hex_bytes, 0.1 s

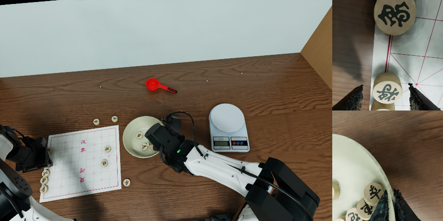R -18 712 299, -15 74 65, 97 24 -4, 7. L -499 787 209, 1 100 2, 97 -2 26, 37. Camera 813, -2 87 50, 100 2 0

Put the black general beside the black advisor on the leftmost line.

800800800800800800FFF82280377782C8497FD97C
